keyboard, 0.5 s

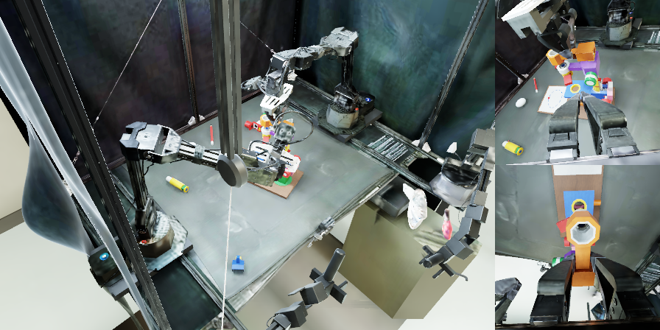R 95 749 951, -1 100 -1, 52 1 85, 20. L 79 748 828, 14 35 93, 94 26 -24, 0. Camera 1017, 0 71 71, 100 0 0

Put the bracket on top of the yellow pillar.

R> d7 s4 x20
